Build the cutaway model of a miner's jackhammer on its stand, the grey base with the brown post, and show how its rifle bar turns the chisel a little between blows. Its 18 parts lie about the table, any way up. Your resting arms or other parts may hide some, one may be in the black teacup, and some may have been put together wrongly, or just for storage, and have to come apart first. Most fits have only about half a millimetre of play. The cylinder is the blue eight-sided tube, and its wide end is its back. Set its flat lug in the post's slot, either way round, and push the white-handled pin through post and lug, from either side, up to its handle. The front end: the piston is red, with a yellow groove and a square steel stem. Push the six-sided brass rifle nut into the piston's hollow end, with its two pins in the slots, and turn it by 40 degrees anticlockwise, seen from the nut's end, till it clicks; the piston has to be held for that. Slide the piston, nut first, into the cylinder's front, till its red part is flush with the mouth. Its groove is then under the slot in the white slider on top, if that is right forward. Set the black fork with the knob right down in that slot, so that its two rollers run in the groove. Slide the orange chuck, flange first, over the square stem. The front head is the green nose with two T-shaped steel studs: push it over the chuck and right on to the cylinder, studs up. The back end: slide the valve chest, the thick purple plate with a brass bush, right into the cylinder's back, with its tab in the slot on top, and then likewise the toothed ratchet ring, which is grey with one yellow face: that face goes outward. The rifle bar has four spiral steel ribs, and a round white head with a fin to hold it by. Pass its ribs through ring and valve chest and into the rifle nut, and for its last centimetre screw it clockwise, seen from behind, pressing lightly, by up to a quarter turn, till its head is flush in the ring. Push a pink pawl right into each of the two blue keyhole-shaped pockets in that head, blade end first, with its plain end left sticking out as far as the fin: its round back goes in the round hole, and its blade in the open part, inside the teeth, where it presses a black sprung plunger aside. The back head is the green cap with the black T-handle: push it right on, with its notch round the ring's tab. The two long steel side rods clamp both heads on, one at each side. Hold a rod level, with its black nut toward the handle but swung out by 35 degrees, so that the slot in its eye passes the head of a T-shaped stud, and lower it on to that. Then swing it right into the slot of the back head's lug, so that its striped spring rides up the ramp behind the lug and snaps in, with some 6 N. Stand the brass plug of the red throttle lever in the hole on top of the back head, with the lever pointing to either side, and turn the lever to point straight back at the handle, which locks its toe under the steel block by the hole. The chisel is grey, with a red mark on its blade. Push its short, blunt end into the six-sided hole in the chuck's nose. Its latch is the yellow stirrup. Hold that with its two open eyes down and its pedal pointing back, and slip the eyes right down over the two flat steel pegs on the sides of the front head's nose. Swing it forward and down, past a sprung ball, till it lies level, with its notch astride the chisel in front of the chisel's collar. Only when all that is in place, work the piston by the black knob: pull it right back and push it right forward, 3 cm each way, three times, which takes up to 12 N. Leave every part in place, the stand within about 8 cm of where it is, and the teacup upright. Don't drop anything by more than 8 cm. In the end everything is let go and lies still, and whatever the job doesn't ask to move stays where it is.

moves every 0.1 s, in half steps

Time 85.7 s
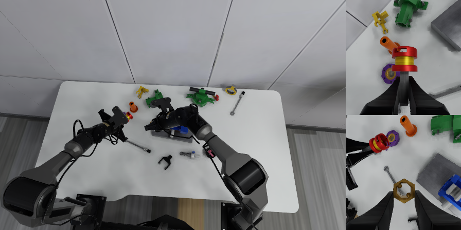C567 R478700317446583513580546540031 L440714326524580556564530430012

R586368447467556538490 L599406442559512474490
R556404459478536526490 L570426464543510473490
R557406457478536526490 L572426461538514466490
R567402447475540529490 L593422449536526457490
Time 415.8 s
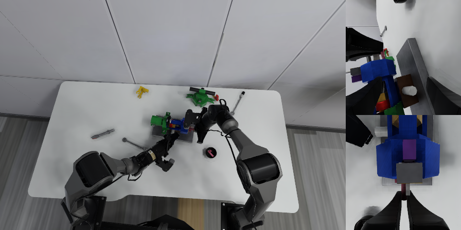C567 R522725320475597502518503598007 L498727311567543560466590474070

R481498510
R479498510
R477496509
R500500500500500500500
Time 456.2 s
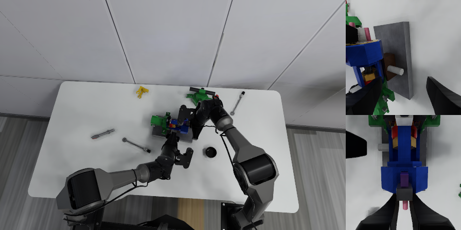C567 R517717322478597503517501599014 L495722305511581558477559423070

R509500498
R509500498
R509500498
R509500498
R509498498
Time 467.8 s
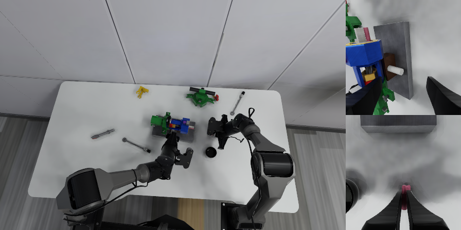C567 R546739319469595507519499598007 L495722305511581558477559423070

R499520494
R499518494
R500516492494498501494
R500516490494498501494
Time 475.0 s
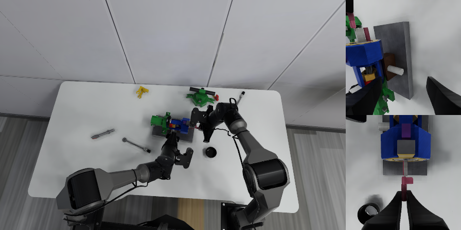C567 R527719320473596503516501599007 L495722305511581558477559423070

R492488506
R492490506
R492490506
R492490506
R492490506
R492490506
R492490506
R493490505
R493492505
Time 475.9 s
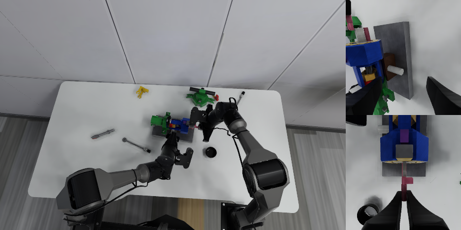C567 R526718321472596504516501599007 L495722305511581558477559423070

R498496500
hold
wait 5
R498498500500504498494
R494498501499504496494
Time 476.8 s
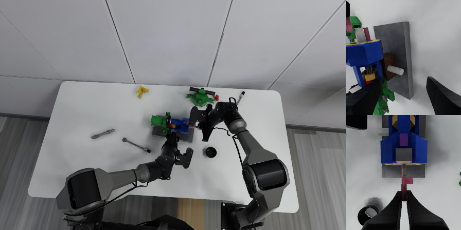C567 R525717321472596504518501598007 L495722305511581558477559423070

R489500502
R487500505
R486502507
R490506506
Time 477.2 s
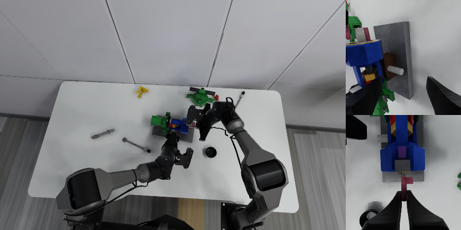C567 R523716322472596506519500598007 L495722305511581558477559423070

R495510503
R497512503
R499510504
R500510502
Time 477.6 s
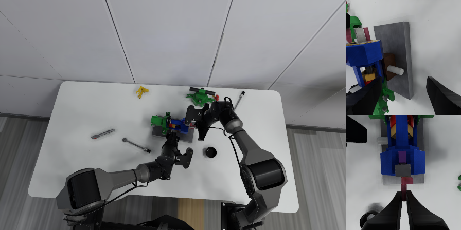C567 R522716322472596505519500598007 L495722305511581558477559423070

R502510502
R502510502
R502510500
R504510501
R504510501
R504510501
R504510501
R504510501
R502508500
R502506502
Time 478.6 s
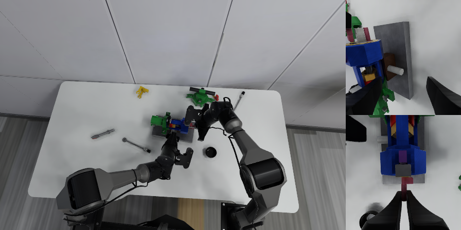C567 R522717322473596505519500598007 L495722305511581558477559423070

R500504502
R502504502
R502504502
R502506500
R502506500
R502506500
R502506500
R502506500
R502506500
R500504500
hold
R500504500
R502504502
R502504502
hold
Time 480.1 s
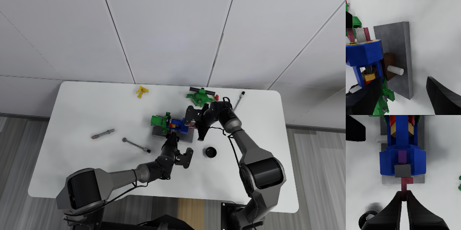C567 R522717322473596505518500598007 L495722305511581558477559423070

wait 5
R500500500
R498500498
R498502498
hold
hold
R501502496
R501502496
R501502496
R501502496
R501502496
R501502496
hold
hold
hold
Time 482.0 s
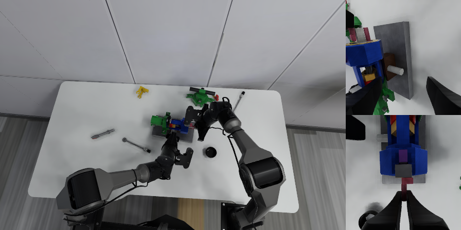C567 R522718322474596504518500598007 L495722305511581558477559423070

hold
hold
hold
hold
hold
hold
hold
hold
hold
hold
hold
hold
hold
hold
hold
R500498500
R500498502
R500498502
R500498502
R500498502
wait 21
R498500500
R496498499
R494500499
R496500501
R496500501
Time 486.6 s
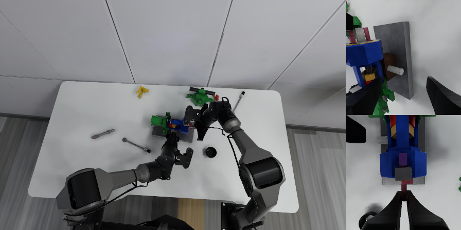C567 R521717322473596505518500598007 L495722305511581558477559423070

R496500501
R496502499
R494504501
R492502500
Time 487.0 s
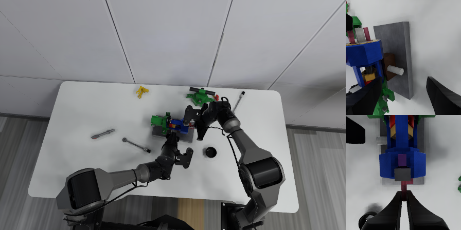C567 R521717322474596505518500598007 L495722305511581558477559423070

R489502502
R485504501
R484504500
R484502500
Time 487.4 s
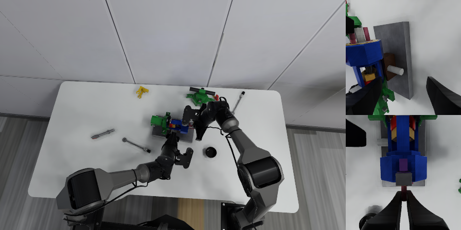C567 R520717322474597505518500598007 L495722305511581558477559423070

R487502503
R487504501
R487504501
R490502500
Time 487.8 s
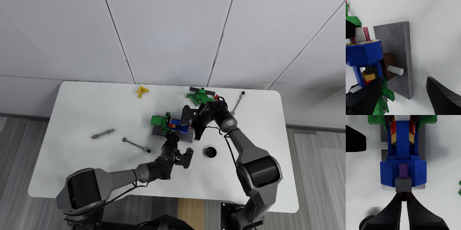C567 R518717322474596505518500598007 L495722305511581558477559423070

R492502500
R494502501
R494502501
R494502501
R494502501
R494504501
R494502499
R494502499
R494502499
R494502499
R494502499
R494502501
R494502499
R494502499
R494502499
R496502499
R496502499
R496502499
R496502499
R496502499
R496502499
R496502499
R500500500
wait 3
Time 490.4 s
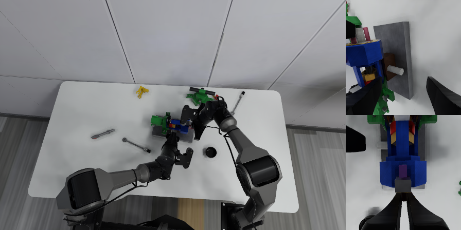C567 R518717322475597504518500598007 L495722305511581558477559423070

R500500500500500500524
R500500500500500500524
R502500500500502500516
R512500501
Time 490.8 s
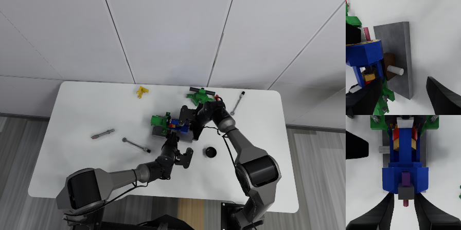C567 R516717322473596505518500598029 L495722305511581558477559423070

R516500502
R516500502
R516500502
R516500502
R516500502
R516500502
R514500501
R510500500
R510500500
R509500498
R509500498
R507500497
R507500497
R506500499
R506500499
R506500499
R507500497
R506500499
R506500499
R506500499
R506500499
R507500497
R504500499
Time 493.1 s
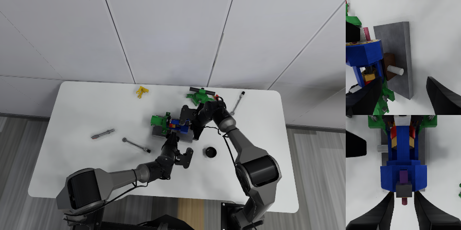C567 R517718322474596505519500598029 L495722305511581558477559423070

hold
hold
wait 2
R519460506505500495500
R535418516512502490500
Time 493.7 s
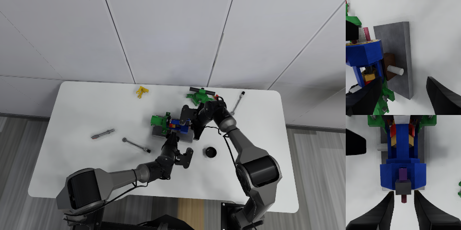C567 R518716323475597506519499598029 L495722305511581558477559423070

R550428550532510478506
R555456582548516468506
R554486604560518462508
R550494616564516461506
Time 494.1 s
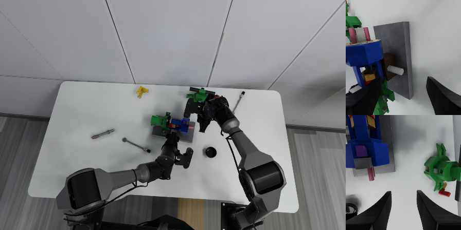C567 R529709335495595530524472593038 L495722305511581558477559423070

R541494610563512465507
R534494606561510467500
R520496595558504472500
R507494590554500477500
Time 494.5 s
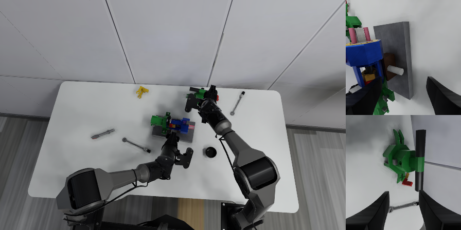C567 R536708352515579560520438576043 L495722305511581558477559423070

R495494558536496488500
R489496530517496496500
R488498510506496499500
R487502503
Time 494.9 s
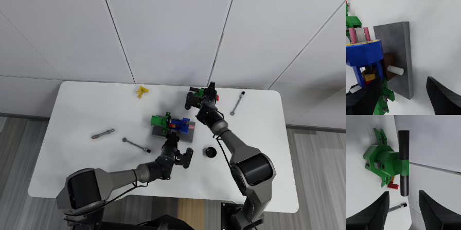C567 R537707357518571568517429569043 L495722305511581558477559423070

R487504501
R487504501
R487504501
R487504501
R487504501
R487504501
R485504501
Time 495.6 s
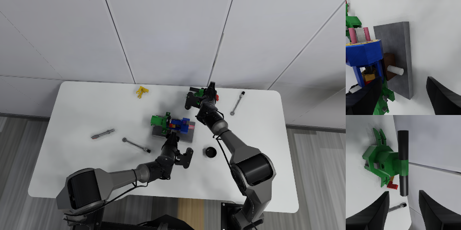C567 R537707357518571568517429569043 L495722305511581558477559423070

R485504501
R489504502
R492502500
R494502501
R494502501
R494502501
R494502501
R494502501
R494502501
R494502501
R494502501
R494502501
R496502501
R496500501
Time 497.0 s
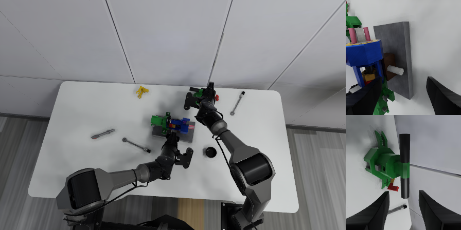C567 R536708357517571569516429569043 L495722305511581558477559423070

R496500501
hold
R501512515500500500487
R504524528500500500487
R504520526502500500494
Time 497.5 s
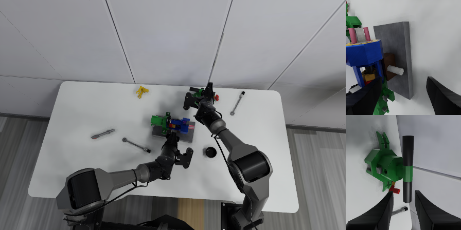C567 R535711359517571568515430570031 L495722305511581558476559423070

R508516528
R512512529
R511512531
R509506525
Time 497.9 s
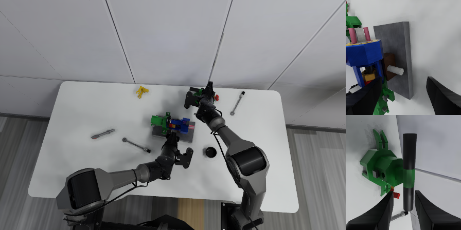C567 R536715362517571568515430569031 L495722305511581558476559423070

R506504520
R504502517
R504504519
R506504520
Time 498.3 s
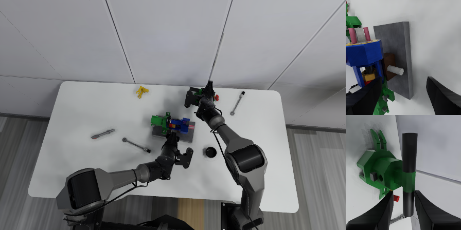C567 R536716364517571568515430569031 L495722305511581558476559423070

R508506520
R508506520
R505502515
R504498511
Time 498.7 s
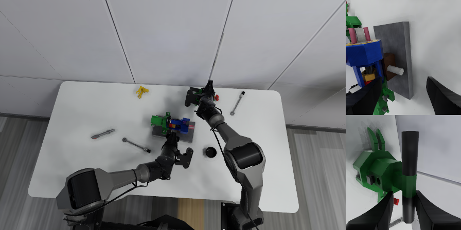C567 R537718366517571568515430569031 L495722305511581558476559423070

R505494507
R503494507
R505494507
R505494507
R503494507
R505494507
R505494507
R503494507
R503492507
R503492507
R503494507
R505494507
R503494507
R503492507
R503492507
R503492507
R503492507
R503494505
R503496505
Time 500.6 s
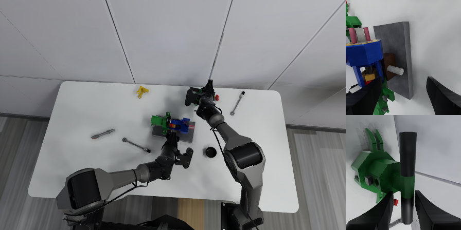C567 R537718367517571569516429569031 L495722305511581558476559423070

R503498503
R503496503
R503498503
R502498502
R502496502
R502498502500500502468
R502498502500500502469
R500502500500500500483
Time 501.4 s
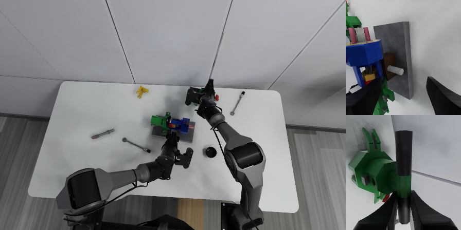C567 R537717367517570569516429568018 L495722305511581558476559423070

R500502498500500502483
R500502498500500502483
hold
hold
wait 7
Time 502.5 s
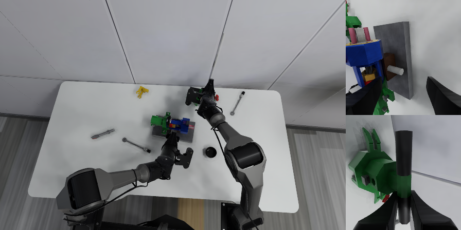C567 R538717367516570569516429568018 L495722305511581558476559423070

hold
R503468488498504502490
R507434479497506505490
R524412438488520518490
R538394404483532529490
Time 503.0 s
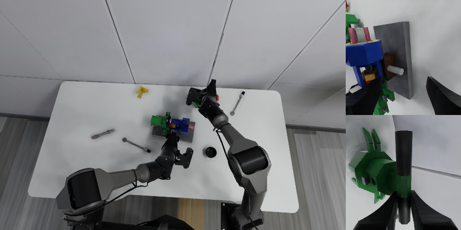C567 R539711361516575564524434571018 L495722305511581558476559423070

R547410383479542538490
R548434378473546545490
R541462388471546549490
R533476397471546549490
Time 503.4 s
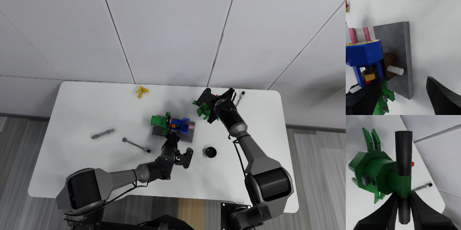C567 R546702343512586550554452569018 L495722305511581558476559423070

R523482409470546551490
R516484418472544551490
R508486430474542554490
R500486436475542556490
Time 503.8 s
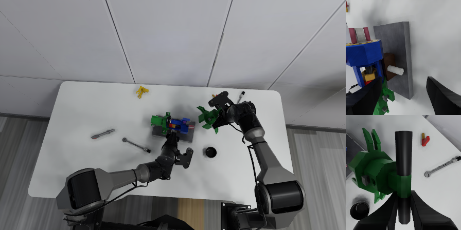C567 R551702328496595530583486553018 L495722305511581558476559423070

R490486442475540556490
R487486450475538558490
R483488457474536560490
R480492463476536562490
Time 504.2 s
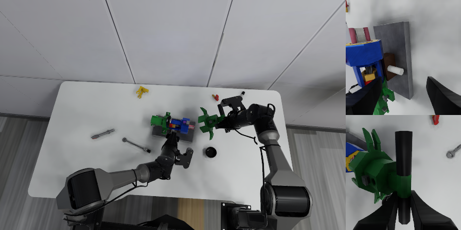C567 R550703319473594519593521529018 L495722305511581558476559423070

R480506471476532562490
R481520475476530562490
R485554476474530562490
R488582473470530561490
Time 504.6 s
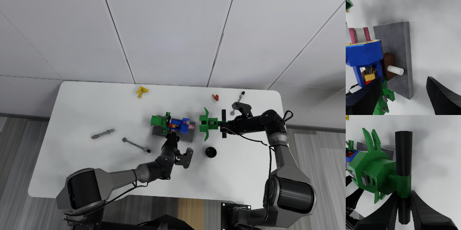C567 R549710314447584514585553503018 L495722305511581558476559423070

R477586474474524552490
R467576482481522541490
R472540496494512525490
R481510504501504515490
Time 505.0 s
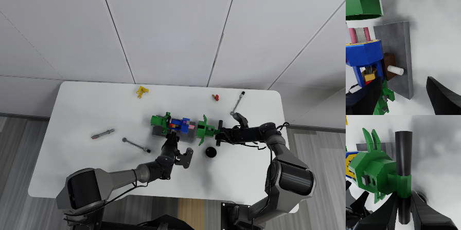C567 R545723310434574512572567484018 L495722305511581558476559423070

R490492508505498507490
R492488506505498505490
R493490505505496505490
R493490505505496505490
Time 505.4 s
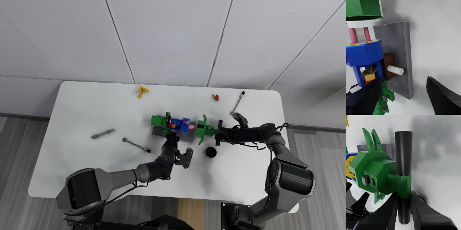C567 R545723310433574513572568485018 L495722305511581558476559423070

R493488505505496507490
R491488502503496507490
R491490502503496507490
R491490502503496505490
R491488502503496505490
R491488502503496507490
R491488502503496507490
R491488502503496505490
R491488502503496505490
R491488502503496507490
R491488502503496507490
R491488502503496505490
R489488502503496505490
R491488502503496507490
R491488502503496507490
R491488502503496505490
R489488502503496505490
R489488502503496507490
R491488502503496507490
R491488502503496505490
R489488502503496505490
R489488502503496507490
R489490502503496507490
R491488502503496505490
R491488502503496505490
R489488502503496507490
R489488502503496507490
R491488502503496505490
R491488502503496505490
R489490502503496507490
R489488502503496507490
R491488502503496505490
R489488502503496505490
R489488502503496505490
R491490502503496505490
R489488502503496507490
R489488502503496507490
R489488502503496505490
R489488502503496505490
R489488502503496507490
R491488502503496507490
R489488502503496505490
R489488502503496505490
R489488502503496507490
R491488502503496507490
R489488502503496505490
R489488502503496505490
R489488502503496507490
R491488502503496507490
R489488502503496505490
R489488502503496505490
R489488502503496507490
R491488502503496507490
R489488502503494507490
R489486504505494507490
R480486506505494507490
R470486508505494507490
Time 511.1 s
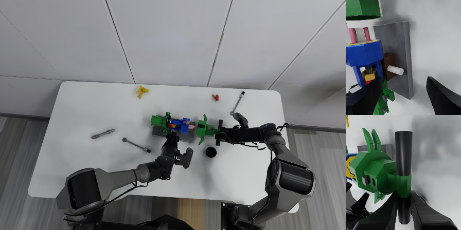C567 R545723311433573513572568485018 L495722305511581558476559423070

R463486508505494507490
R461488508503496507490
R468488507503496507490
R472488506503498505490
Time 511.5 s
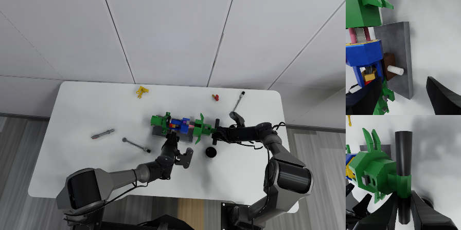C567 R542723312433573513571569485018 L495722305511581558476559423070

R472488506503496505490
R470488506503496505490
R474486504503496507490
R478486505503498507490
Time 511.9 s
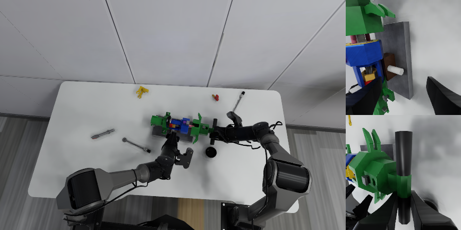C567 R539723312433573513571568486018 L495722305511581558476559423070

R481486504503498507490
R483488502503496505490
R483488502503496505490
R485486503503496505490
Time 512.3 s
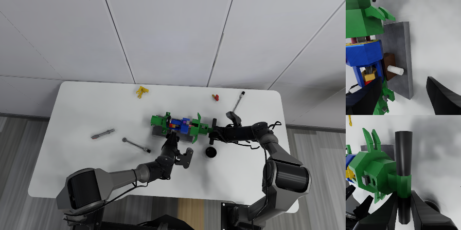C567 R539723312433573513571568485018 L495722305511581558476559423070

R487486503503496505490
R487486503503496507490
R487486503503496507490
R487486503503496505490
R487486501503496505490
R487486501503496507490
R487486503503496505490
R487486503503496505490
R487486501503496507490
R487486501503496505490
R487486501503496505490
R487486501503496505490
R487486503503496505490
R487486503503496505490
R489486502503496505490
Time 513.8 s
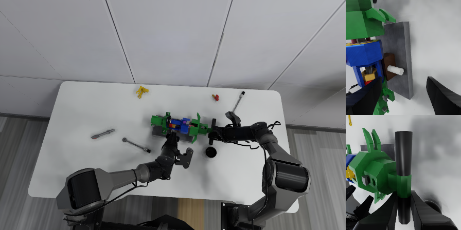C567 R538723312433573513571569485018 L495722305511581558476559423070

R491486502503496505490
R491486502503496505490
R491486502503496505490
R491486502503496505490
R491486502503496505490
R493488503503496505490
R495490503
R497494503
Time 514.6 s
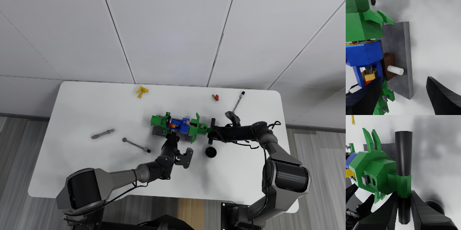C567 R537722312431572513570570486018 L495722305511581558476559423070

R497496503
R499496504
R500496502
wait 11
R498500500
R498498500
R498500500
hold
hold
hold
hold
hold
hold
hold
hold
R498500502
R496500501
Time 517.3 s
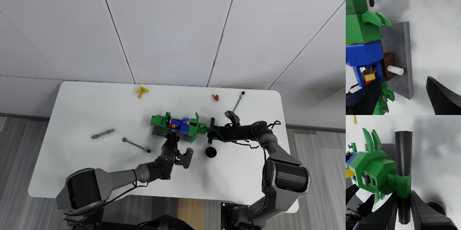C567 R536721312431571512570570487018 L495722305511581558476559423070

R496498501
R495498503
R495500503
R495500503
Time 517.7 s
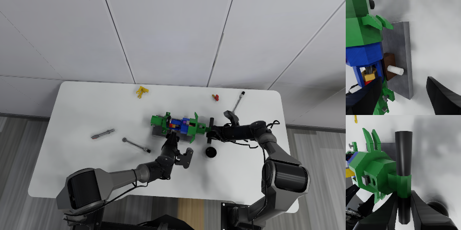C567 R535721312431571512570570488018 L495722305511581558476559423070

R495500503
R493500503
R493500505
R491500504
